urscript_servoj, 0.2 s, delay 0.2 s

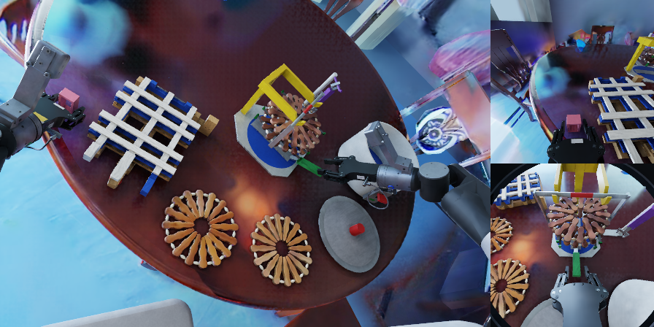R joints 17 82 -46 -74 53 6 42, 429 -464 78, 50 39 -77, 63 -78 1, 39. L joints -24 28 36 -68 -28 17 -19, 593 146 32, 69 -49 -53, -57 -82 0, 46. Camera 136 197 697, 38 -51 -77, -22 -86 46
servoj([0.3016, 1.4272, -0.7971, -1.2878, 0.9173, 0.0990, 0.7298]) # right
rq_move(114) # right
servoj([-0.4258, 0.4972, 0.6230, -1.1875, -0.4918, 0.2967, -0.3241]) # left
rq_move(89) # left

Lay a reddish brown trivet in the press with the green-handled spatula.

servoj([0.3284, 1.3680, -0.7947, -1.2327, 0.8887, 0.1051, 0.7474]) # right
rq_move(112) # right
